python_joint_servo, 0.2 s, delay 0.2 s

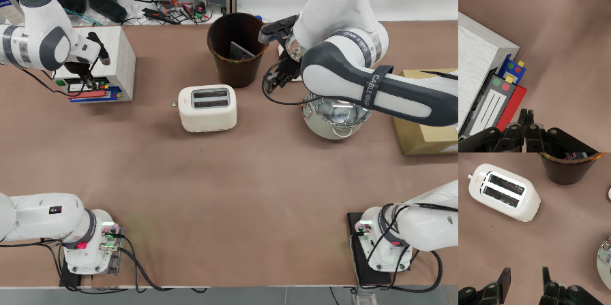R joints 27 -14 17 -121 10 120 11, 363 -120 381, 6 20 -98, 52 -85 -14, 41. L joints 4 -9 -11 -136 4 126 49, 471 502 239, 0 8 -100, -83 -55 -4, 1. Camera -94 17 1061, 35 0 -94, -1 -100 -1
right.servo_j([0.471, -0.237, 0.298, -2.112, 0.178, 2.093, 0.189])
right.gripper.move(0.041)
left.servo_j([0.077, -0.163, -0.188, -2.365, 0.076, 2.205, 0.856])
left.gripper.move(0.001)

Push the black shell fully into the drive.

right.gripper.move(0.040)
left.servo_j([0.144, -0.318, -0.019, -2.731, -0.247, 2.598, 0.829])
left.gripper.move(0.000)
